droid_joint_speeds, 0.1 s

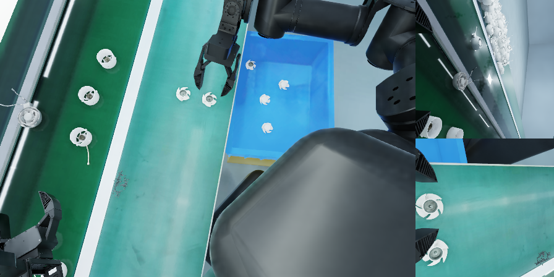R joints -27 -56 37 -101 -4 0 84, 360 -192 61, -24 55 -80, 90 43 3, 61. L joints 14 8 26 -128 4 36 -37, 472 339 131, 93 -25 -28, -26 -96 -1, 94. Camera 159 31 766, 15 -16 -98, -72 -70 0

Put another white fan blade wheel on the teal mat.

[0.71, -0.74, -0.49, 0.04, -0.87, -0.14, -0.60, 0.35, 0.00, 0.00, 0.00, 0.00, 0.00, 0.00, 0.00, 0.00]
